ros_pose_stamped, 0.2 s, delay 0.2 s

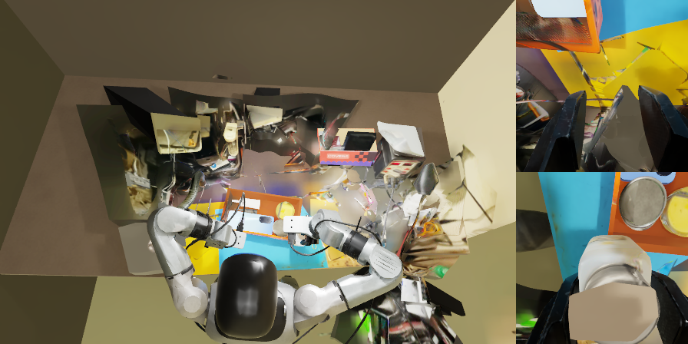R 214 -142 129, -1 25 -97, 100 -3 -2, 45. L 215 136 100, 27 20 -94, -95 18 -24, 35. Camera -12 -14 1113, 40 2 -92, 5 -100 0
right_pose: {position: {x: 0.2141, y: -0.1415, z: 0.1291}, orientation: {x: -0.712, y: -0.692, z: -0.082, w: 0.093}}
right_gripper: {position: 0.0450}
left_pose: {position: {x: 0.2148, y: 0.1359, z: 0.0997}, orientation: {x: -0.638, y: 0.750, z: -0.013, w: 0.171}}
left_gripper: {position: 0.0347}

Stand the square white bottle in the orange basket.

right_pose: {position: {x: 0.2388, y: -0.1213, z: 0.1334}, orientation: {x: -0.720, y: -0.683, z: -0.091, w: 0.089}}
right_gripper: {position: 0.0350}
left_pose: {position: {x: 0.2149, y: 0.1359, z: 0.0998}, orientation: {x: -0.638, y: 0.750, z: -0.013, w: 0.171}}
left_gripper: {position: 0.0349}
